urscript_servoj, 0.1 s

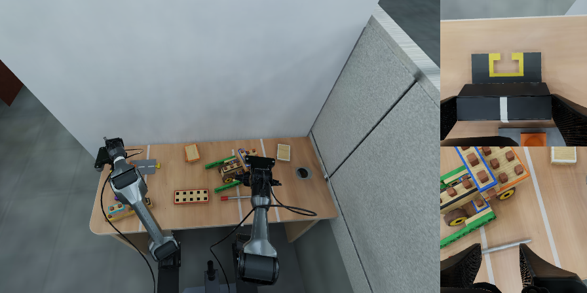R joints -11 61 -48 -2 59 3, 230 -200 168, 39 -8 -92, -20 -98 0, 42. L joints 26 125 -97 15 61 -69, 373 424 29, -2 24 -97, 100 3 -1, 98. Camera -173 -37 1026, 56 -3 -83, -4 -100 0
servoj([-0.1947, 1.0686, -0.8386, -0.0338, 1.0322, 0.0453]) # right
rq_move(147) # right
servoj([0.4608, 2.1897, -1.6898, 0.2627, 1.0712, -1.2076]) # left
rq_move(3) # left

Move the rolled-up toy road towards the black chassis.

rq_move(146) # right
servoj([0.4635, 2.1976, -1.6730, 0.2628, 1.0402, -1.2128]) # left
rq_move(0) # left
